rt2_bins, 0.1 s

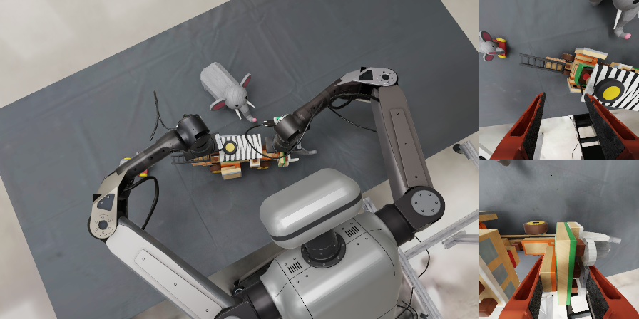R 325 -111 115, 0 -1 -100, -42 -91 1, 47. L 410 112 232, 1 -3 -100, -22 -98 3, 57. Camera 151 139 1281, 18 -10 -98, -49 -87 0

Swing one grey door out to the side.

0 128 128 128 128 128 128 167 128 128 128 128 128 128 105
